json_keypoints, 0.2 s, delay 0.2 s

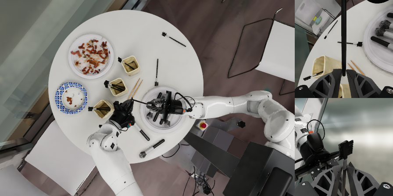R 462 -50 249, 79 37 48, 31 -93 19, 4. L 541 -27 190, -1 -80 -60, -61 49 -63, 5. Camera 457 -30 1112, 3 -5 -100, -87 -49 0
{"right": {"points": [366.9, -94.1, 191.5, 458.4, -38.4, 247.0, 466.1, -61.1, 251.7]}, "left": {"points": [543.0, 68.3, 262.8, 533.6, -21.1, 182.3, 549.0, -33.5, 198.2]}}

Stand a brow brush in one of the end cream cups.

{"right": {"points": [367.1, -93.2, 190.6, 459.4, -39.7, 246.6, 465.7, -58.3, 250.4]}, "left": {"points": [542.4, 68.5, 262.6, 522.5, -11.9, 170.3, 560.5, -42.0, 209.4]}}
